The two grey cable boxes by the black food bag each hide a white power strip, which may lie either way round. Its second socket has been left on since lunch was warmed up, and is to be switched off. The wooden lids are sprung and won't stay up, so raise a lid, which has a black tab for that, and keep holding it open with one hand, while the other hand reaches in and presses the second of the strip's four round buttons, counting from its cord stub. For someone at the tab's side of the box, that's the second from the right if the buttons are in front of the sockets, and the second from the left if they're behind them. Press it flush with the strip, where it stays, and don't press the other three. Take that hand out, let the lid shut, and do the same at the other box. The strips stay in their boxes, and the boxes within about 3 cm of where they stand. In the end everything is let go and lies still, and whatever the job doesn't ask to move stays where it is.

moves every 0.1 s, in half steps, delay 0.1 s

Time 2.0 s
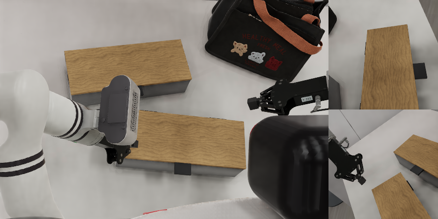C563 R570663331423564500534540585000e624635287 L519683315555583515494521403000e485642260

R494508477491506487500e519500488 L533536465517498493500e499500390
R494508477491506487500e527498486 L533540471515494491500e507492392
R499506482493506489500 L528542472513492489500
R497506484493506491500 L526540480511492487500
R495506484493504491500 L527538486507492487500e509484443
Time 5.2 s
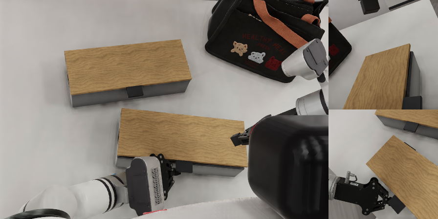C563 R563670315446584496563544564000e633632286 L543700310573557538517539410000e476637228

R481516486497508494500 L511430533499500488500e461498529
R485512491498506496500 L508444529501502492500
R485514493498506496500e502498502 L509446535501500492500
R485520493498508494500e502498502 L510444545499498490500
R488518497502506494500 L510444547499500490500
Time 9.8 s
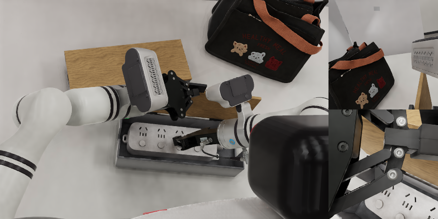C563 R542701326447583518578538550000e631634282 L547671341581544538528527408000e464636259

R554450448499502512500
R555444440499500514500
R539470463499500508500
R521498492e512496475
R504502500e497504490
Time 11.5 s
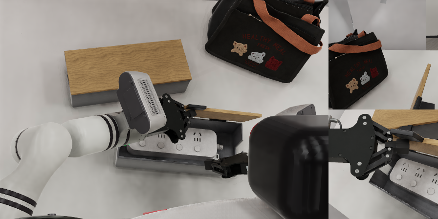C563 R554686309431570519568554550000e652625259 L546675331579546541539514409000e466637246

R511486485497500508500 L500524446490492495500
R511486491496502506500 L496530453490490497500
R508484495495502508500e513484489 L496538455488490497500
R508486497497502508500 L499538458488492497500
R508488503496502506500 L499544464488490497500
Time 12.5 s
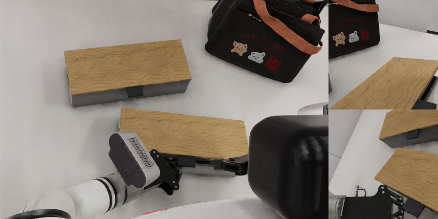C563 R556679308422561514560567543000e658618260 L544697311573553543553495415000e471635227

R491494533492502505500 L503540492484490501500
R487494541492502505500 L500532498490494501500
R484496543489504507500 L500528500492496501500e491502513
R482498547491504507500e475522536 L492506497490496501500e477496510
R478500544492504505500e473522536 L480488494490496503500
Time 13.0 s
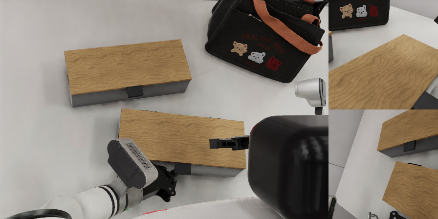C563 R554678318419558512558573535000e656620269 L543707309569559541560485421000e472636228

R474502546492504505500 L472476494490496503500
R474502548494504503500 L471472490488496503500
R474504550494504503500 L473464490486496505500
R472508550494504503500 L479454492484496505500
R472510550494506502500 L484448497484496505500
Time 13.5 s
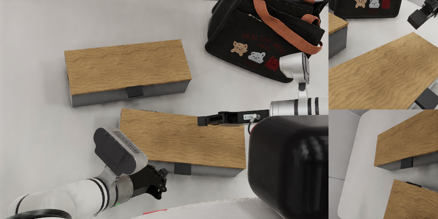C563 R548680330418557511557577527000e649624279 L535700308565566537565476428000e467633228

R470510548496506502500 L490448499484494505500
R470512548496504500500 L495456508484494505500
R470516546496504500500 L499462516486494503500
R469516540498504498500e457512531 L504466522488492503500
R471520536496504498500 L506474525486490503500
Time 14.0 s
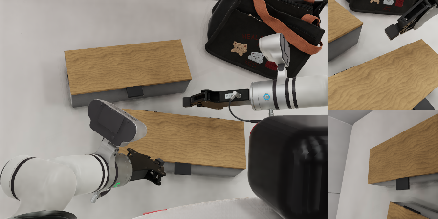C563 R542685342419558513559578520000e640626290 L532690310560574531572467439000e465635235

R471522530496502496500 L506480529488490503500
R472524528498502496500 L506482529488490503500
R472528524500502496500 L506486527490488505500
R476534518498502494500 L502490524490488505500
R479532512498502494500 L500490522490488505500e492496550
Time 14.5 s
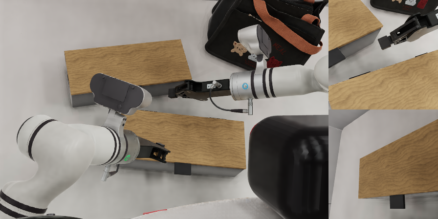C563 R536692349422561513563576516000e630627296 L531686317553580528580463453000e467638248

R481530508498500496500 L498492520492488505500e486492547
R488518503 L493500509496494506500
R488512503496502498500 L491502507494494503500
R490516505 L491502507492490503500
R492516503 L495498508494492503500
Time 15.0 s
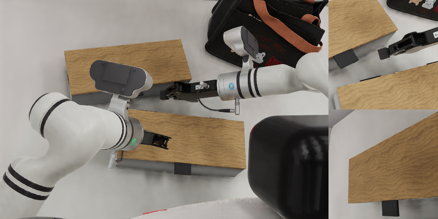C563 R533698351425565513566574514000e624628299 L530685321548583527585463464000e466637257

R492510501496504500500 L498498506496492502500e490492519
R494508503496506500500 L496500506496492502500e486492519
R496510504496504500500 L492500505496494504500
R498508502 L494500503496494504500
R494506502498504500500 L494502503496492504500
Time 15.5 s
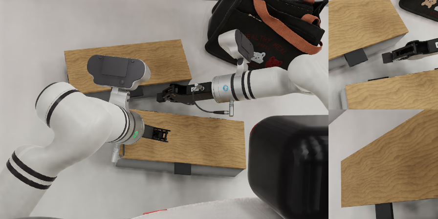C563 R532702351426566513567574510000e621628299 L529685323544585527589463472000e465636261

R494508502496506500500 L496502504494492502500
R496508502496506500500 L496500504494492502500e493494517
R498504502 Le491494511
hold
hold
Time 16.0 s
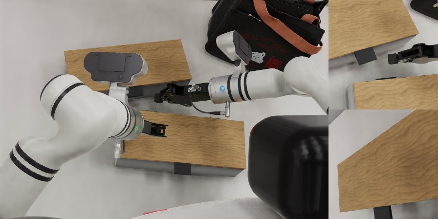C563 R531703352426566514567574505000e619629299 L527685324541587527591464479000e465635264

hold
R476518502 L496500504500492502500
R452536504502504500500 L491498507498486504500
R442532501 L493494511498484504500
R446526500500504502500 L495494514498484504500
R466498501500506506500 L493494515500482504500
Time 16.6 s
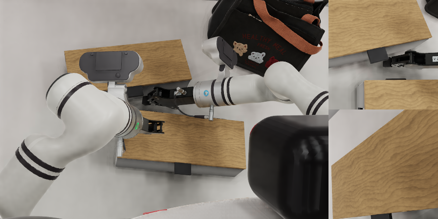C563 R523710353427566517568573504000e612630299 L525685326535589528594466490000e467636266

R480474496499504510500 L491494517500482504500e499494518
R494456502501502512500 L490496519500482502500e494490522
R500446506501502512500 L484496525500482504500
R497438512501500512500e537488511 L484500527498482504500
R497434518501500510500e533482519 L488500527498482504500
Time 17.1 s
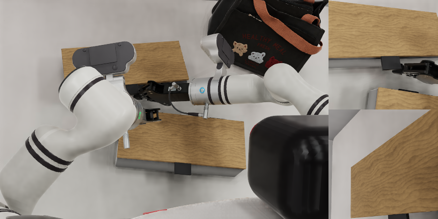C563 R519701352422559518561579502000e613630298 L521685331527591533595469507000e467635270

R498450520502502506500 L495500518500488502500
R496452526504502504500 L496500520500490500500e495490518
R491444533504502504500 L494502526500486500500e494488524
R491442537505502506500 L490500527500490504500
R490448543506502504500 L492502527500490502500
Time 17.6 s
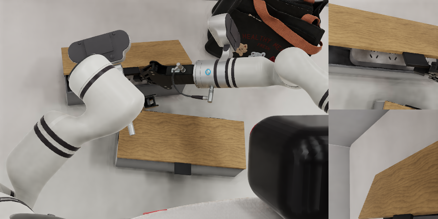C563 R517687358419555520556583502000e617627302 L519685337521591535594470519000e469633275

R488450551504504504500 L491502531500486502500
R488452551504506504500 L496502530500488500500
R490460553506506502500 L497500532500488500500
R489464557506506500500 L495502532500488500500e502486526
R490468551504506500500 L500500530500490500500e498484526
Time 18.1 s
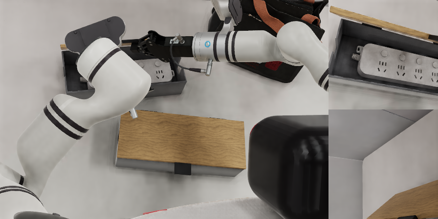C563 R514677370418552525554584503000e614622308 L517686345516592537591472530000e471632280

R494478530 L497500518
R496484526504502500500 L497500514500496502500
R498486530 L497500516500494500500
R496486530502504500500 L499500516500494500500
R492488519 L501502512
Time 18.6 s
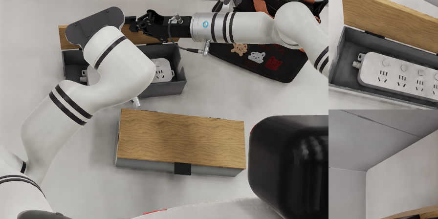C563 R513673378419551528554584504000e609618311 L515686350513592538589472536000e471630284

R495490518502502500500 L501500508500498500500e493490511
R497492516 L502500506e489488509
R497492512502502502500 L497500508500498500500
R495492510 L498500506
R497492512 L500500506500496500500
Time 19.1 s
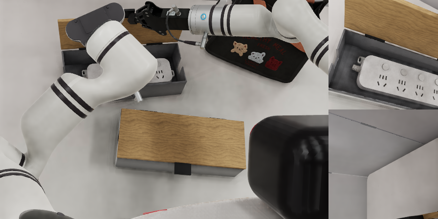C563 R512671382419551530554584504000e606616313 L515686352513592538589472537000e471628286

R497494512500502500500 L500502506
R497494508
R498496504
Le494494503
Le494494503
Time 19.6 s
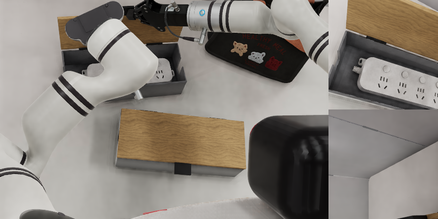C563 R511670383419550531554584503000e605615313 L515686353512592538588472539000e471628286

hold
hold
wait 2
L496512522500498500500
L494526544500496500500
L494532554500494500500
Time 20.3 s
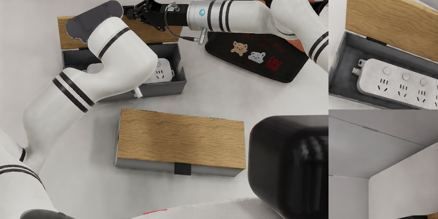C563 R511670384419550531554584504000e605615313 L514688356511592538587473540000e471627288

L499534556500494498500
L501538558
L501538558500498498500
L507522537
L509522537
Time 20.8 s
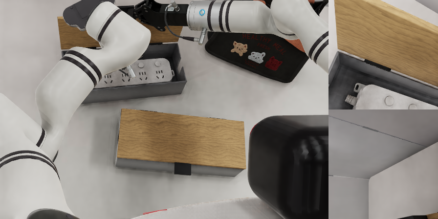C563 R511670384419550531554584504000e605615313 L511698370509592538586473544000e477624294

L504536547500500498500
L503536532
L515530511
L512524499
L506516498
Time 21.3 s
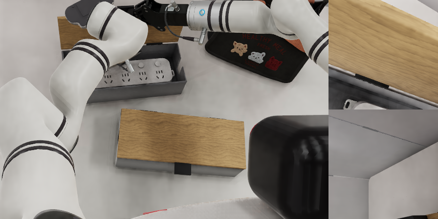C563 R511670384419550531554584504000e605615313 L511707377510592538585473545000e482621298

L506510500
L506510498
L504508498e498492506
L504506496e495490508
L500480496
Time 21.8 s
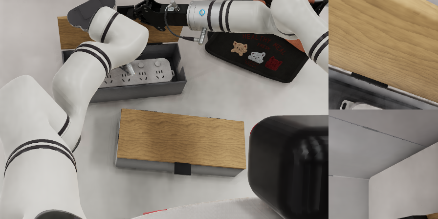C563 R511670384419550531554584504000e605615313 L512708377510592539586472544000e483621298

L498454494
L502440480
L499444460
L493452439498500500500
L493452433496500500500
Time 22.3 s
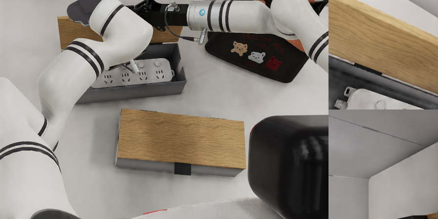C563 R511670384419550531554584504000e605615313 L514697371511592538585472544000e476621296

L498452432494502500500
L501450434494502498500
L501470462
L497492488e503508492
Le506508495
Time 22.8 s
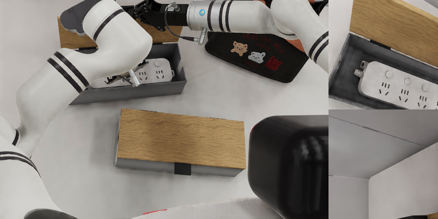C563 R511670384419550531554584504000e605615313 L513687357512593534585473545000e469622292

L506500497
L508498499
L506498498
L504498500
hold
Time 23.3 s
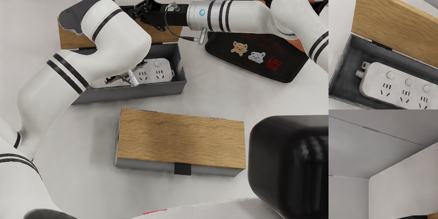C563 R511670384419550531554584504000e605615313 L513687357512593534585472545000e469623291

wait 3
R491504487498502504500 L489500487502498502500
R482508474495504508500 L478500476502496504500
R488518455493502509500 L465504467500494506500
R499524444491500511500 L460502469501494508500
R513532439489500509500 L464502471501494508500
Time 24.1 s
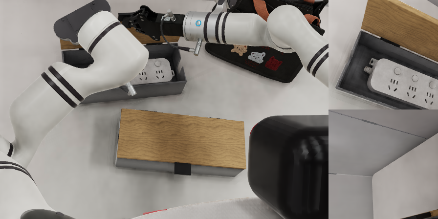C563 R509672377417547531549587500000e608620310 L510686352509593536585473546000e467625288

R517536437488500505500 L466502473502494506500
R516526457492500503500 L473500482
R515530463494500500500 L475500484500496504500
R516542455492502497500 L477498482502496506500
R518542457494500498500 L477500482502496506500e497510484
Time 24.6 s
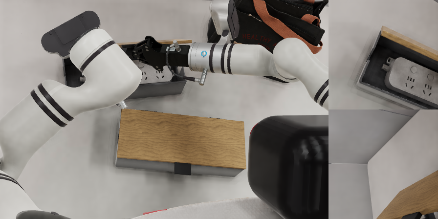C563 R512680364416547526547588492000e615627302 L504686347505593537584476549000e464626283

R515546467494502498500 L479500486500496504500
R509554467494502496500e505510484 L481498484500496504500
R504548470496502496500e503506490 L487498487
R505546484495500494500 L485498487500496504500
R505558488493498491500 L481496486502494506500
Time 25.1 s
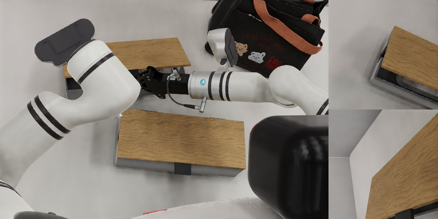C563 R515693355418552525551585488000e616630298 L501686343501593538583479551000e463628280

R503556488491496491500 L481494486501494508500
R499546486491496493500 L481494486500494506500
R497534492491498491500 L485494489500496504500
R495528494489500489500 L487494491500496506500
R496524496495498492500 L485494491500496506500
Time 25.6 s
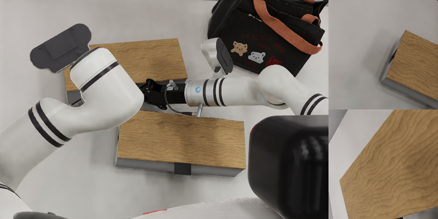C563 R517706354423561520558579481000e609629300 L497684339495592538582482555000e463628280

R504530494497498492500 L491492491500496504500
R500500500500500500500 L500500500500500500500
R500500500500500500500 L500500500500500500500
R505504506
R506510502 L494500498
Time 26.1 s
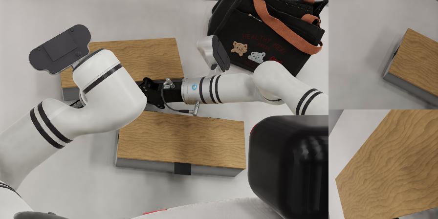C563 R518708355425563519560577481000e608628302 L496683338493592538581484556000e463628280

R492496495
R496498496
R498498498
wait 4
R512476497500498502500 L494498500
R525454494498496504500 L488496499500498502500
R540446501500496504540 L484494499500498502540
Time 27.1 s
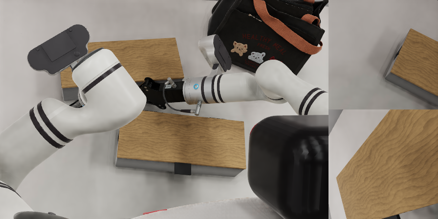C563 R518704353424562517559578480000e610628302 L495683338492592537581484557000e463628280

R542442503500498504540 L482492499502498502540
R528464502500498502540 L488494499502500502540
R526464504500498500533 L488494499500500502533
R522448498498496504520 L488490501500498502520
R522460502502496502509 L490490499500498502509
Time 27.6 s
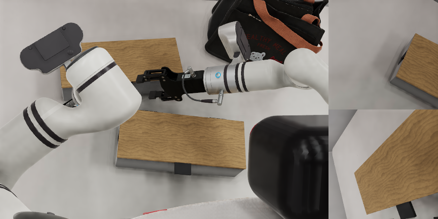C563 R524691353421559514556580480057e623624303 L492681338490592537580485558057e461627280

R520466506 L494488500
R512462501500498502500 L494486500
R512466503 L494486502
R510476503500500502500 L496490502
R506466502500498504500 L498478502
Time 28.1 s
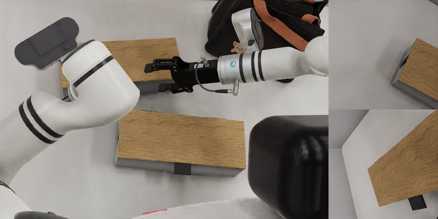C563 R527682353419558513555581482062e629620304 L490679338490592537580485558061e461626281

R504452502498498504500 L498466500502500502500e492478523
R502466502 L498478502e491482517
R504490502 L498494502
hold
L498500498
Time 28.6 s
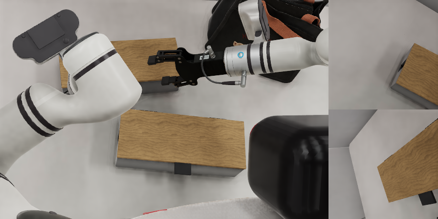C563 R528675353418556511553582481062e631618305 L490674338489592538580485558061e460623284

hold
hold
hold
hold
hold
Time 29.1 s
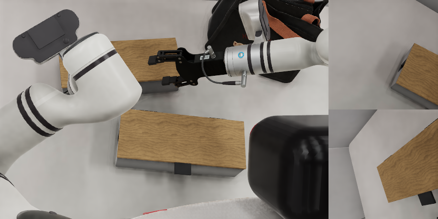C563 R528675353418556511554582481062e631618305 L490674338489592538580486558061e460623284

hold
hold
hold
hold
hold
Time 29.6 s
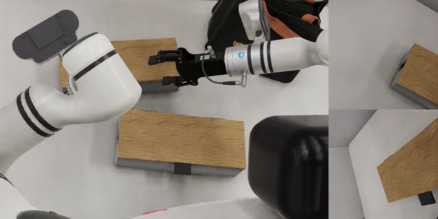C563 R528675353418556511554582481062e631618305 L490674338489592538580486558061e460623284

done
